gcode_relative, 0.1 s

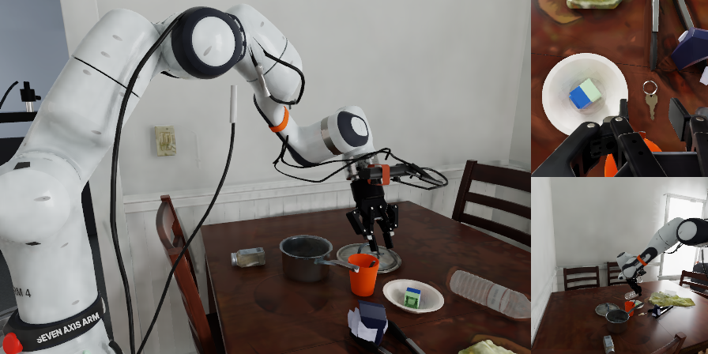R 605 -269 163, -23 -43 -87, -90 43 3, 43. Camera -125 -592 527, 70 67 -24, 69 -73 -3

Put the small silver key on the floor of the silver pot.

G91 G1 X-6.2 Y-7.3 Z-6.2 A4.9 B-2.2 C0.0 S42.1
